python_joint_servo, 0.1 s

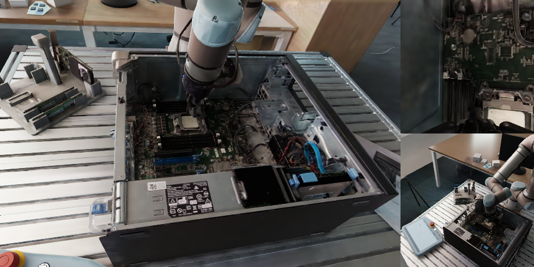R joints 63 -91 137 -120 -98 64, 299 -44 44, -29 1 -96, 96 0 -29, 0. Camera 766 -171 493, -63 22 -75, 19 97 13
arm.servo_j([1.093, -1.597, 2.396, -2.098, -1.710, 1.119])
arm.gripper.move(0.000)

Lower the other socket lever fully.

arm.servo_j([1.094, -1.611, 2.386, -2.074, -1.707, 1.121])
